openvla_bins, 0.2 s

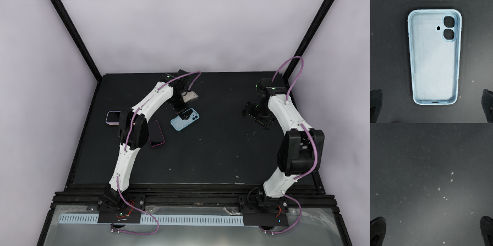R 325 -10 947, 3 37 93, 81 54 -24, 93. L -17 -60 1025, 19 42 89, 58 69 -45, 92. Camera 940, -3 -52 -86

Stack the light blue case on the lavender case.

128 128 128 128 128 128 254 131 128 128 127 126 127 255
